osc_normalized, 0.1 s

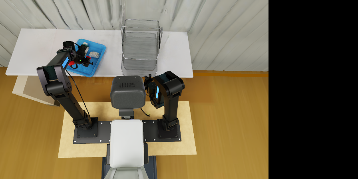R 337 -120 95, 88 22 -43, 44 -1 90, 7. L 432 310 137, 38 -14 -91, 33 94 -1, 33. Camera -49 -29 972, 31 -1 -95, 1 -100 1

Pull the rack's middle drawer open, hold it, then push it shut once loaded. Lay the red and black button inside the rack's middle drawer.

[-0.004, 0.004, 0.003, 0.000, 0.000, 0.000, 1.00, -0.006, -0.011, 0.009, -0.001, 0.003, -0.004, 1.00]
